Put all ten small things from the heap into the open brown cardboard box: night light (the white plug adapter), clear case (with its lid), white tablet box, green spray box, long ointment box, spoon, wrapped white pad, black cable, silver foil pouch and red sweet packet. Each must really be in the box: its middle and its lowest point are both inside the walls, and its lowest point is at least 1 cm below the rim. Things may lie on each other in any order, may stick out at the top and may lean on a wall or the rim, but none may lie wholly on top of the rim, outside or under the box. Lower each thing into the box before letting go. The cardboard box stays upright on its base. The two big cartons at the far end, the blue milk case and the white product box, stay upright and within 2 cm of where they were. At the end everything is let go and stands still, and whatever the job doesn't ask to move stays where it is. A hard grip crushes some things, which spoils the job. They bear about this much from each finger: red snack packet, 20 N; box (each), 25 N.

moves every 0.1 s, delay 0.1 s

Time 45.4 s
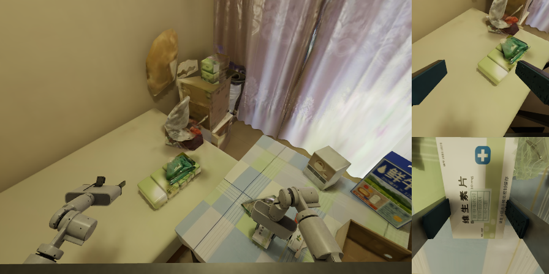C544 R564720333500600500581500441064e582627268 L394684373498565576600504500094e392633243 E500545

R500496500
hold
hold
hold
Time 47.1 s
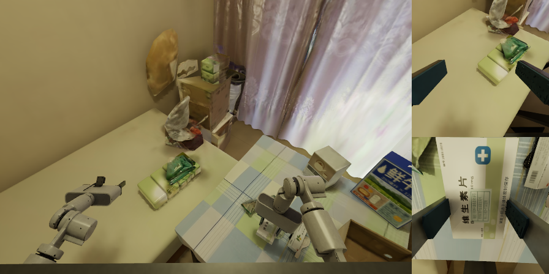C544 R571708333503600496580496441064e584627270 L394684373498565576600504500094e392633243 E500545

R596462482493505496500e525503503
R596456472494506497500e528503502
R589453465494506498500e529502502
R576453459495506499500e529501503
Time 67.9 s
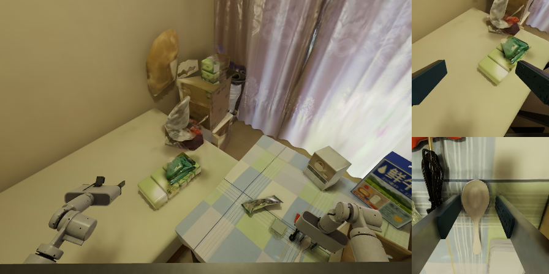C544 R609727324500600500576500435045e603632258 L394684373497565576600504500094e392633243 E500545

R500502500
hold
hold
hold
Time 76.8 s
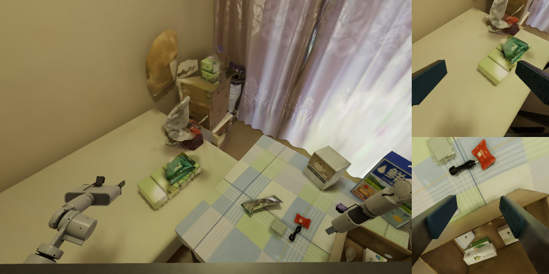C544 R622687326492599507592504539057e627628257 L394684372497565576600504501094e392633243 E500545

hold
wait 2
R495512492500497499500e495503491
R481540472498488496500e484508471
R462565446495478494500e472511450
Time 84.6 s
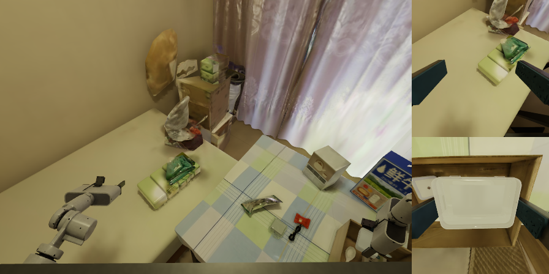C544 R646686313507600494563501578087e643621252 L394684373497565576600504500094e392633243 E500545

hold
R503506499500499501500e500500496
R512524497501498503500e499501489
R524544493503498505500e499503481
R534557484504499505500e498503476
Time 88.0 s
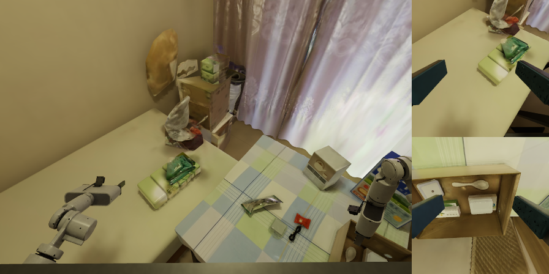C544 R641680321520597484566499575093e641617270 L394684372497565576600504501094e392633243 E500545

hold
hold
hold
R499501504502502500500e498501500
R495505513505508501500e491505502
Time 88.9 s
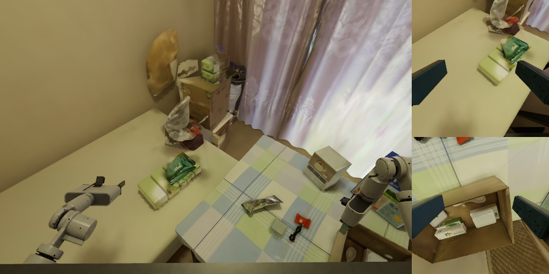C544 R637685332515599493585490551093e631621272 L394684373497565576600504500094e392633243 E500545

R481525533512538504500e451512509
R479529526510541505500e447510510
R477532517508541506500e445506509
R473535508505539506500e445503508
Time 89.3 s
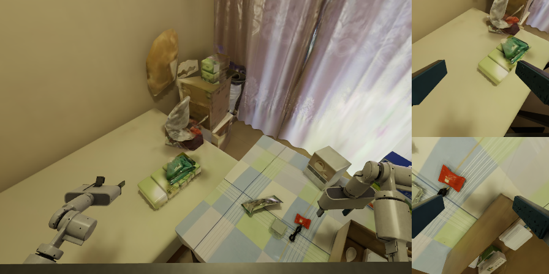C544 R629696344508600504599492493093e611626275 L394684373497565576600504500094e392633243 E500545

R469536500502536505500e448499507
R465535494499532505500e452496506
R465531490498527504500e458494505
R467525488498522503500e465494503
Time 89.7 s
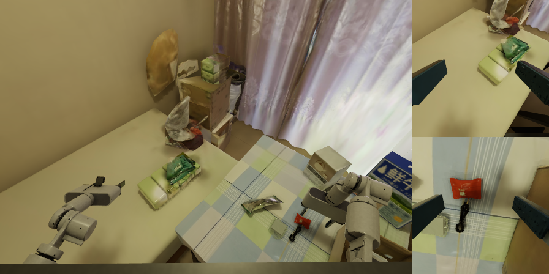C544 R617711343503600503583499444093e591626278 L394684373497565576600504500094e392633243 E500545

R473518489498515503500e474494501
R483511493499508502500e485496501
R494504498500503501500e495498500
hold
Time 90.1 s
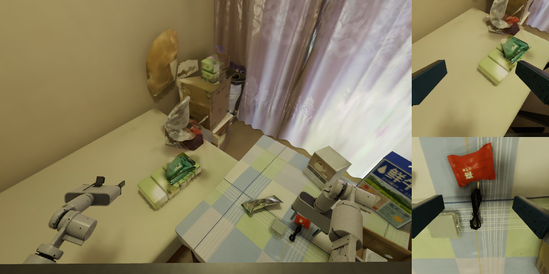C544 R608718340500600500571500429093e581624278 L394684373497565576600504500094e392633243 E500545

hold
hold
hold
R499503500500501500460
R497506499500501500460
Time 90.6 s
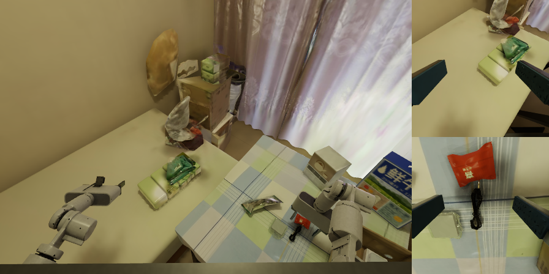C544 R607718340500600500570500429088e581624278 L394684373497565576600504500094e392633243 E500545

R497507499500501500460
R498506500500501500466
R498506500500501500480
R498505499500501500492
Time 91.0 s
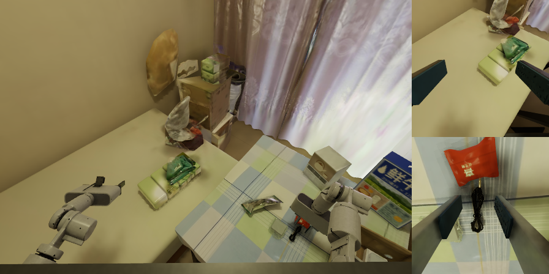C544 R606721339500600500569500428041e581624278 L394684373497565576600504500094e392633243 E500545

R498504499e507502497
R499503500e508502497
R500503500
R500503500
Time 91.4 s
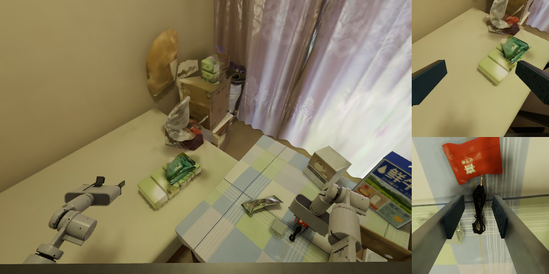C544 R605723339500600500568500427036e582625277 L394684373497565576600504500094e392633243 E500545

R500503500
R501503500
R501503500
R500502500
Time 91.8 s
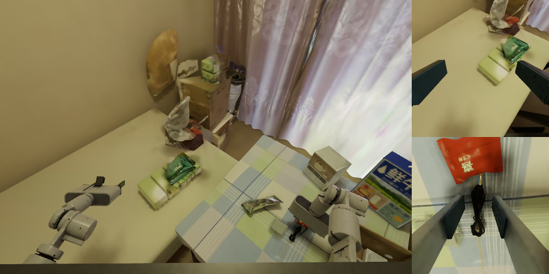C544 R605725339500600500568500427036e583625277 L394684373497565576600504500094e392633243 E500545

R500502500
R500502500
R500502500
R500502501e506501499
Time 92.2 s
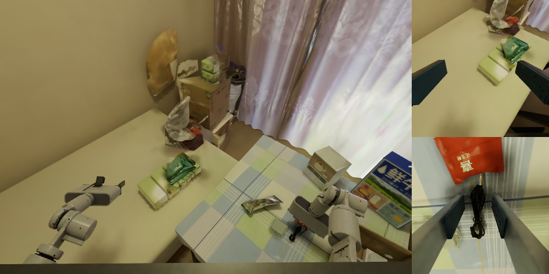C544 R605726339500600500568500427036e583625278 L394684373497565576600504500094e392633243 E500545

R500502501e507501499
R501502500
hold
R500502500
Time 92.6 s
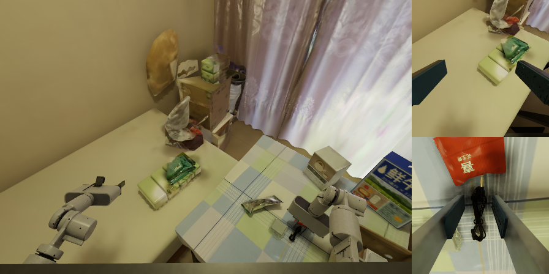C544 R605727339500600500568500427036e585625277 L394684373497565576600504500094e392633243 E500545

R500502500
hold
hold
hold
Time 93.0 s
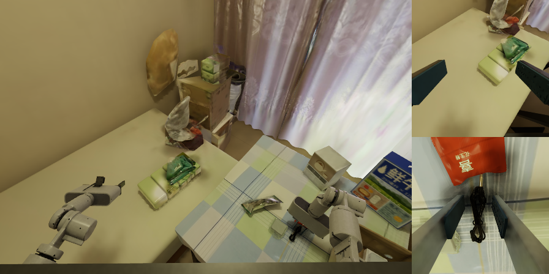C544 R605727339500600500568500427036e585625277 L394684373497565576600504500094e392633243 E500545

hold
R500500500500500500464
R500500500500500500464
R500499500500500500474
R500499500500500500486
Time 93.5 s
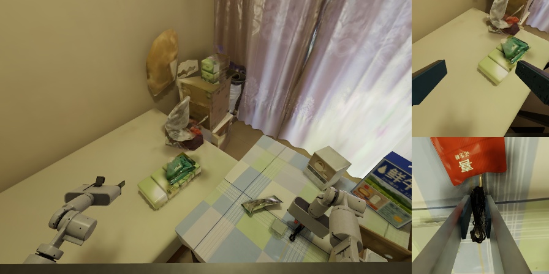C544 R605728339500600500568500427015e585625277 L394684373497565576600504500094e392633243 E500545

R500500500500500500486
R500500500500500500486
R500493499
R499487498
R498486498
R497487498
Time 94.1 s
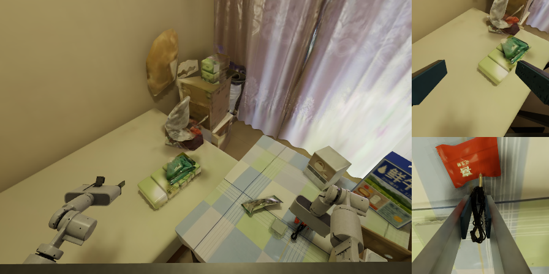C544 R606724339500600501568500426015e584626277 L394684373497565576600504500094e392633243 E500545

R497486498
R498491498
R499497499
hold
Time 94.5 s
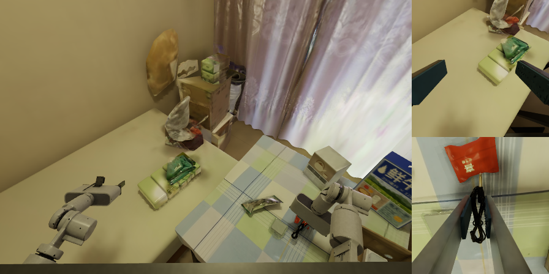C544 R605720338500600501568500426015e582626275 L394684373497565576600504500094e392633243 E500545

hold
hold
R506496499e503500500
R522486498501501500490e510503497
R540472496503500501490e520507492
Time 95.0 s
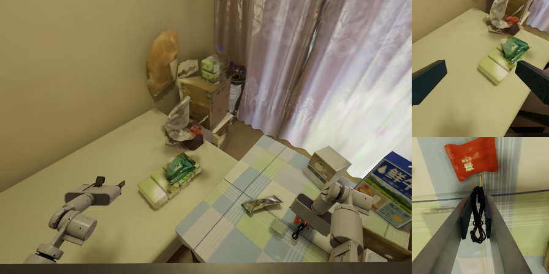C544 R606718338500600501568501427015e584626275 L394684373497565576600504500094e392633243 E500545

R553458493506497501490e529509487
R556446491508494500490e534510484
R552439489509491498490e536508483
R544437487509487497490e535506483
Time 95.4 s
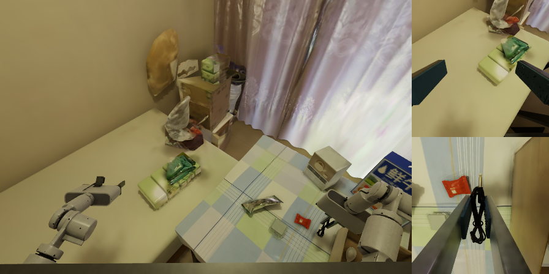C544 R627699336498599510573508432014e595630270 L394684373497565576600504500094e392633243 E500545

R532442485508485495490e532504485
R521454486506487495490e525502487
R510473490503491497490e515500493
R504490496500497498490e506500498
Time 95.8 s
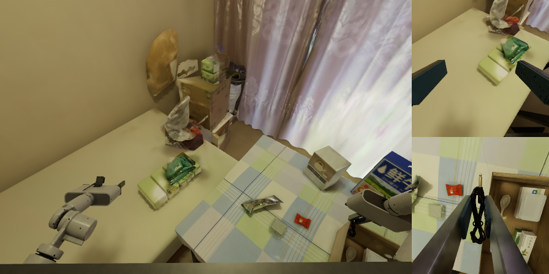C544 R639678331501598520585510449014e607631264 L394684373497565576600504500094e392633243 E500545

R501498499
hold
hold
hold
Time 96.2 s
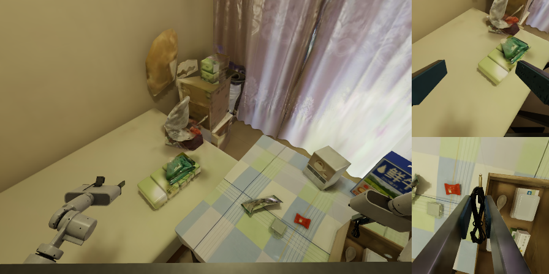C544 R640676330502598520586509450015e608632263 L394684373497565576600504500094e392633243 E500545

R501509491499500501490e498502492
R504533465496502502490e492507473
R509559431492504503490e485510450
R513570402489505503490e481508436
R515566387488507502490e481503432
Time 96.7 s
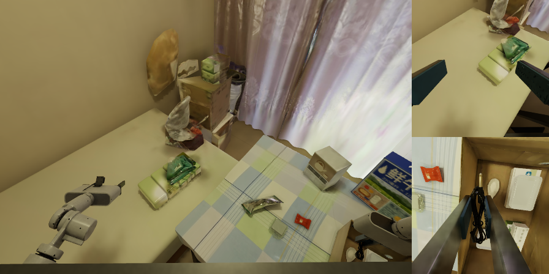C544 R644693310500599512584506447015e605634250 L394684373497565576600504500094e392633243 E500545

R514550394489507500490e483498441
R510528427493505499490e489496461
R504510470497502500490e496498484
R500502494
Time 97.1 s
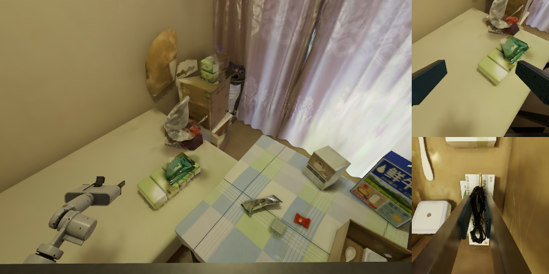C544 R650711274501600500579499439015e599634229 L394684373497565576600504500094e392633243 E500545

hold
hold
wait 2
R500500500500500500529
R500501500500500500529
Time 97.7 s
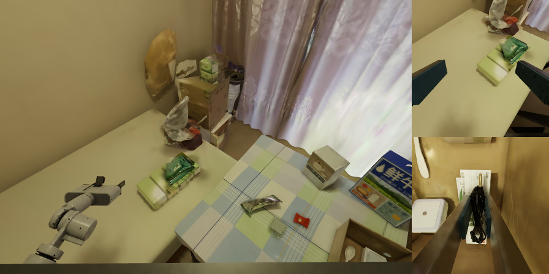C544 R650711274500600500580499439018e599634228 L394684373497565576600504500094e392633243 E500545

R500495500500500500523e512497486
R500488500500500500509e516496483
R501488499
R501495500
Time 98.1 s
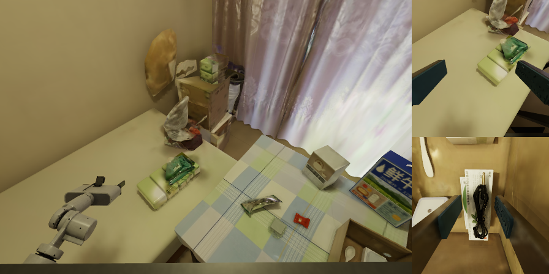C544 R649709274500600500580500440044e603633225 L394684373497565576600504500094e392633243 E500545

Re503498495
Re503498495
hold
hold
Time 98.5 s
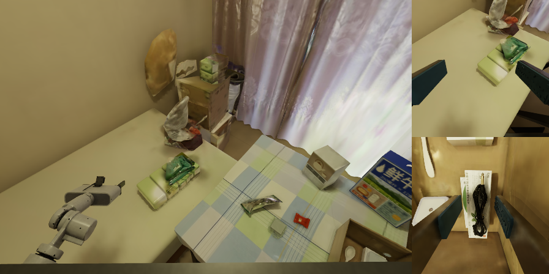C544 R649708274500600500580500440044e604633225 L394684373497565576600504500094e392633243 E500545

hold
R498494515502500500500e503500506
R493480553505500501500e512503528
R489460591508500502500e524503554
R490441608510500500500e531498569
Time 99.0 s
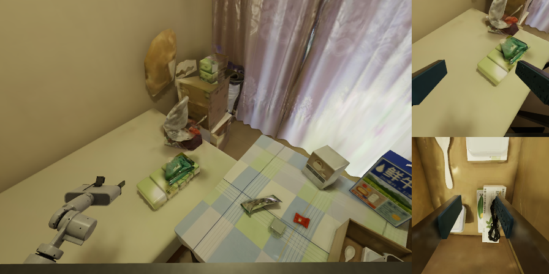C544 R647702289498600504579504439044e608634233 L394684373497565576600504500094e392633243 E500545

R493431601510501498500e532491571
R497435578508502497500e528486561
R500455546504501498500e519488539
R501481518e508494516
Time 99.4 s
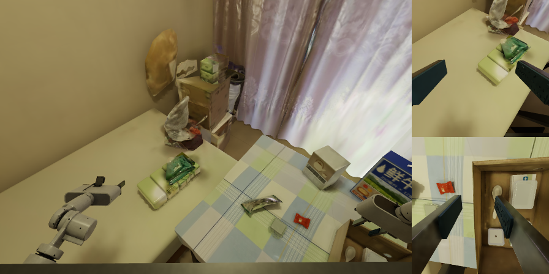C544 R643677326500599517578510438043e618631257 L394684372497565576600504501094e392633243 E500545

R500496503
hold
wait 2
R497504502500502500500e496500500
R487517507498504502500e488501503
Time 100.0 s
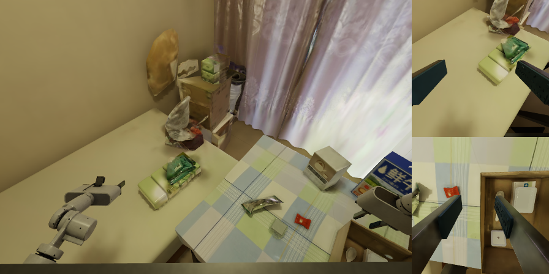C544 R643674328501599517578510438043e619630262 L394684373497565576600504500094e392633243 E500545

R473532513496507505500e479502508
R458545517495509506500e470501512
R444553518493508505500e463500514
R433555518492506503500e459497517
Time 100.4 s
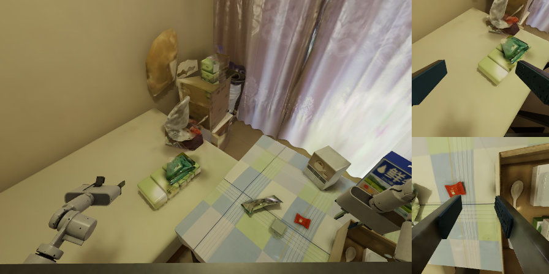C544 R630690333497599510569510429043e610630265 L394684373497565576600504500094e392633243 E500545

R426552517493503501500e458495517
R422545514494499499500e459493516
R425536511496497497500e462491514
R435526510499495497500e467491511
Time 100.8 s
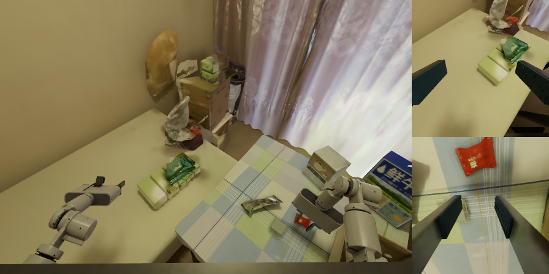C544 R599712338497600500567502425043e594629271 L394684373497565576600504500094e392633243 E500545

R450517508500495497500e475492508
R470508505500497498500e485494505
R488502503e494498502
R498500500
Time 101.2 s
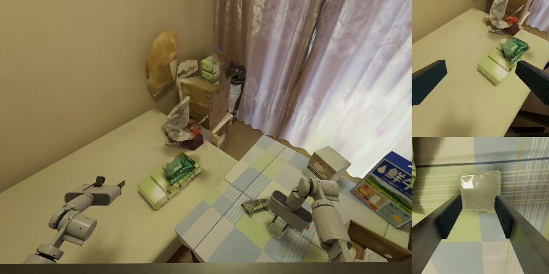C544 R581718341500600499571500430043e584626274 L394684373497565576600504501094e392633243 E500545

hold
hold
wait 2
R502503500500499500536
R503506500500497500536
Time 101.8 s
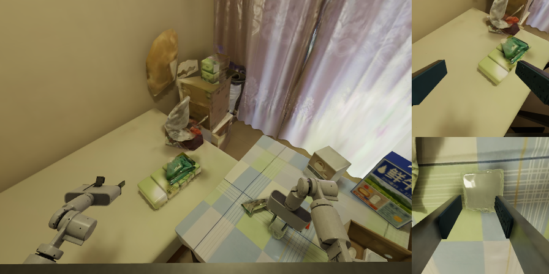C544 R581718341500600500571500430048e584626274 L394684373497565576600504500094e392633243 E500545

R503506499500497500526
R503506499500498500512
R503505500500498500500
R503504499500497500500
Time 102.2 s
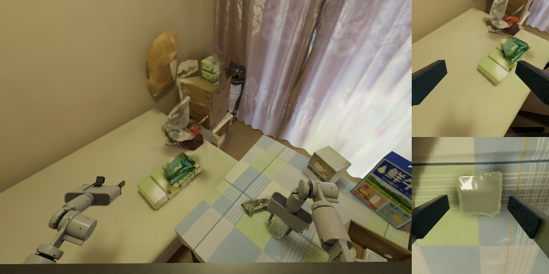C544 R582721340500600499573500432079e585626274 L394684373497565576600504500094e392633243 E500545

R502504499
R501503500
R500502500
R500503500
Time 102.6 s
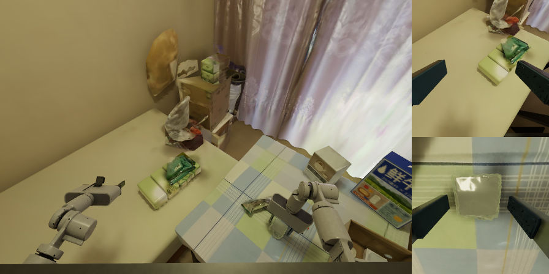C544 R583723340500600499575500433079e586626275 L394684373497565576600504500094e392633243 E500545

R500503500
R500502500
R500502500
R500503500
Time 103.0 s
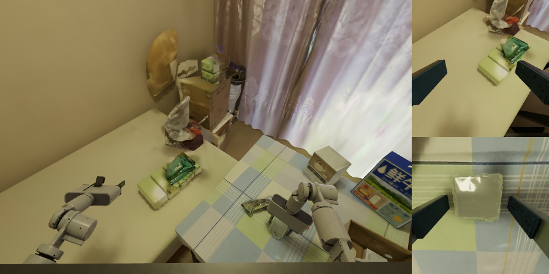C544 R583724340500600499575500434079e586626275 L394684373497565576600504500094e392633243 E500545

R500502500
R500502501
R500502501
R500502500
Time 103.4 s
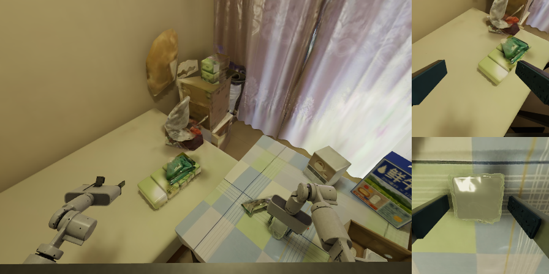C544 R583725340500600499575500434079e586626275 L394684373497565576600504500094e392633243 E500545

R500502500
R500502500
R500502500
hold
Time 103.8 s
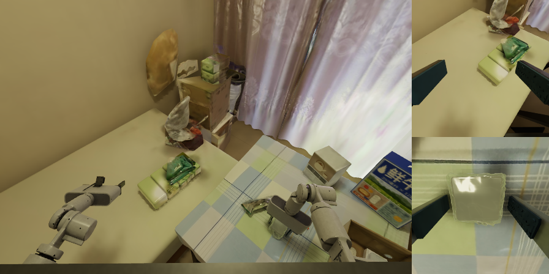C544 R583726340500600499575500434079e586626276 L394684373497565576600504500094e392633243 E500545

R500501501
hold
hold
hold
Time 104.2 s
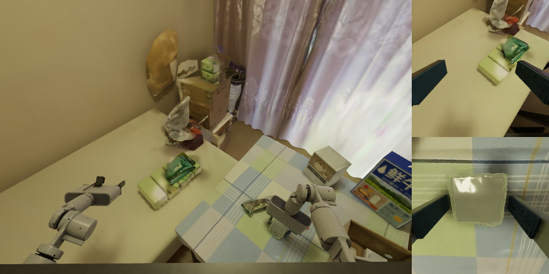C544 R582727340500600500575500434079e586625276 L394684373497565576600504500094e392633243 E500545

hold
R500500500500500500460
R500500500500500500460
R500499500500500500460
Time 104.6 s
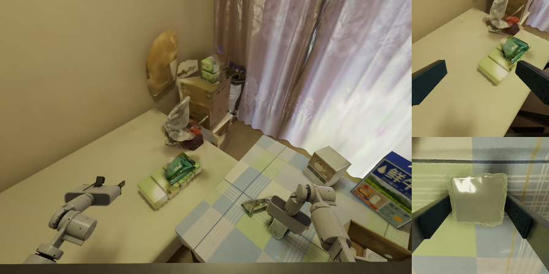C544 R582727340500600500575500434062e586625276 L394684373497565576600504500094e392633243 E500545

R500499500500500500460
R500500500500500500460
R500500500500500500460
R500499500500500500460
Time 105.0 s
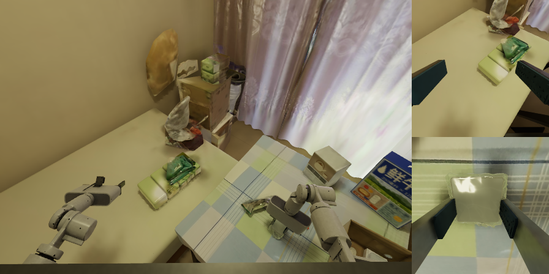C544 R583727340500600500575500434049e586626276 L394684373497565576600504500094e392633243 E500545

R500493499
R500488499
R500486500
R500486500
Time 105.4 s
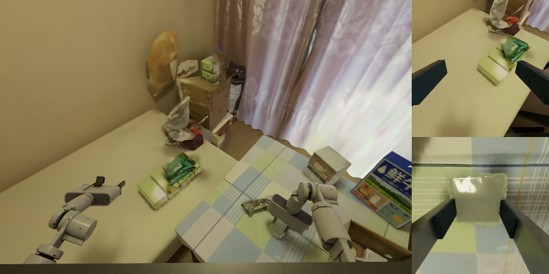C544 R583724341500600500575500433049e586626275 L394684373497565576600504500094e392633243 E500545

R500485500
R499491500
R499498500
hold
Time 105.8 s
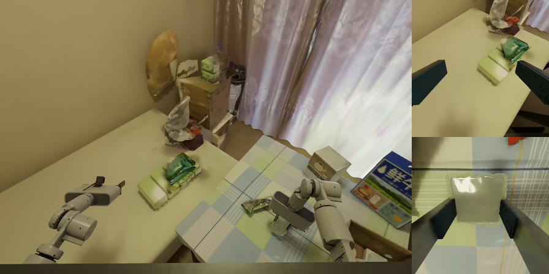C544 R584719341501600500575500433049e586626274 L394684373497565576600504500094e392633243 E500545

hold
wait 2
R506497499e503501498
R521490497499501501490e510502497
R540480495498503502490e518503497
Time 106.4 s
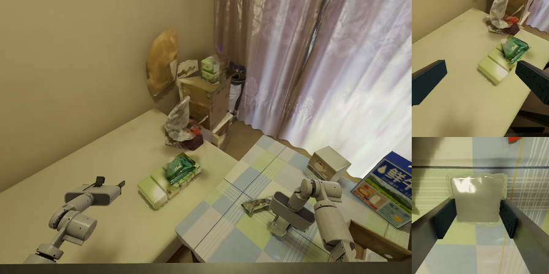C544 R585719340500600500575500434049e587627274 L394684373497565576600504501094e392633243 E500545

R557469492499504502490e526504496
R566460488500503503490e532505494
R570452484e536503495
R568445481502499501490e538501495
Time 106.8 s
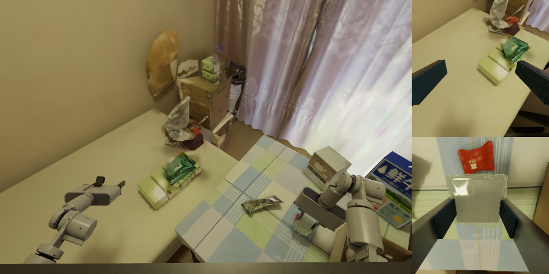C544 R609704337496600498572502431049e598628272 L394684373497565576600504500094e392633243 E500545

R562443479503497501490e538500494
R552445477503496500490e535498494
R541451479504495498490e530497494
R529463483503495497490e523497495
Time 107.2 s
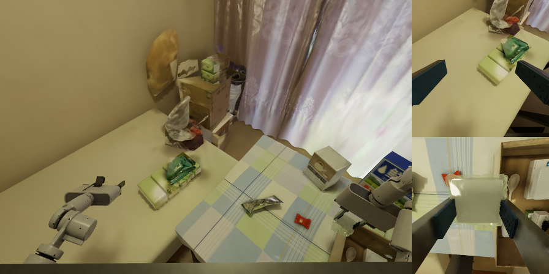C544 R633681329495600502576505435049e613628270 L394684373497565576600504500094e392633243 E500545

R517478489501497498490e514498497
R507491495e506498499
R501498499
hold
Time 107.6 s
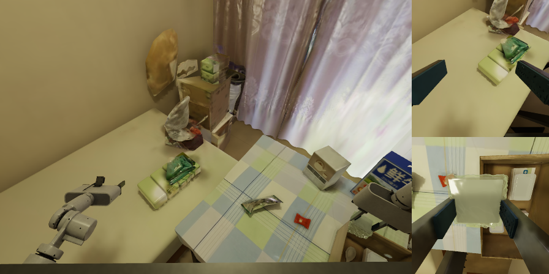C544 R639673325497600504578505438049e618628269 L394684373497565576600504500094e392633243 E500545

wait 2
R504505498e501500497
R513519493499499500490e504502489
R523537486499498500490e507504479
R533550477499498500490e510505471
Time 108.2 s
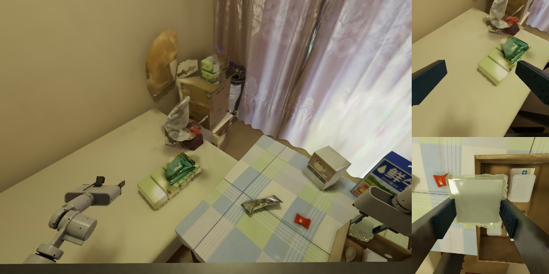C544 R643679323497600503579504439050e619629266 L394684373497565576600504500094e392633243 E500545

R538558467498499500490e511504467
R540558461498500499490e512503467
R538551459498500498490e511501469
R532539463498501498490e509500475
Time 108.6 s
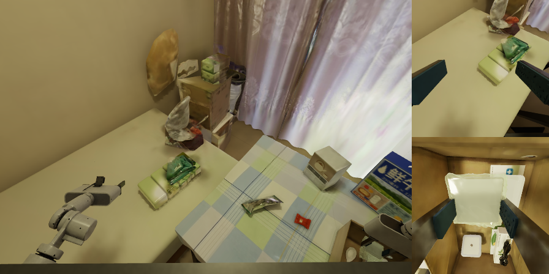C544 R659703310498600501580502440050e624630253 L394684373497565576600504500094e392633243 E500545

R520523476e505499485
R508508490e502499494
R502501499
hold
